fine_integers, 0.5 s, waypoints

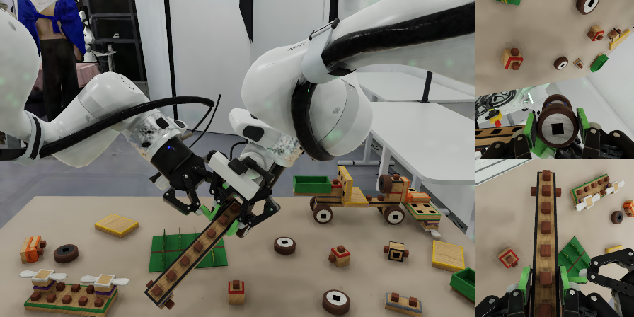R 440 -2 179, 0 50 -87, 50 75 43, 32. L 497 2 181, -33 -72 -62, 60 -66 45, 51. Camera -138 -20 528, 93 -1 -36, -1 -100 0
44037,-237,17950,-7594,-28136,-7514,3201,49736,172,18050,22589,6209,-7320,5144

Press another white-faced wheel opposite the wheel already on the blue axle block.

44089,-167,18035,-7568,-28153,-7544,47,49103,-793,17539,22571,6247,-7425,1122
